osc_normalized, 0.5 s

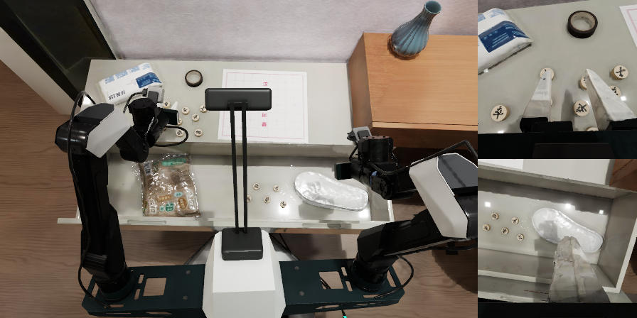R 236 -318 371, 48 4 -88, 9 -100 0, 0. L 464 217 357, 83 -17 -53, -20 -98 1, 41. Camera -27 -2 1230, 32 0 -95, -4 -100 -1

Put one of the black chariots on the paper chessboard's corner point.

[0.000, 0.000, 0.000, 0.000, 0.000, 0.000, 1.00, 0.174, 0.076, -0.120, -0.005, -0.037, -0.083, 0.19]
